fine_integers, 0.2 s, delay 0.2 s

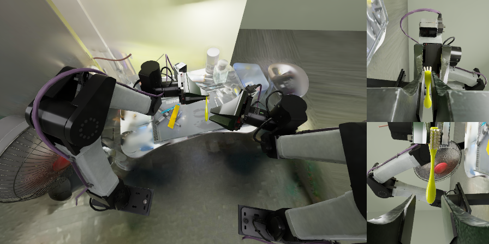R 284 -34 159, 27 96 -1, -7 1 -100, 38. L 363 3 147, 22 -97 -7, 9 -5 99, 9. Camera 54 -2 564, 42 13 -90, 15 -99 -8
28415,-3411,15863,-15593,2678,-1542,3801,36261,326,14669,16207,2464,1119,914

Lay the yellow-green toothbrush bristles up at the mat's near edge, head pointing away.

28797,-2369,15356,-15550,3060,-1874,3662,36261,326,14669,16207,2464,1119,0
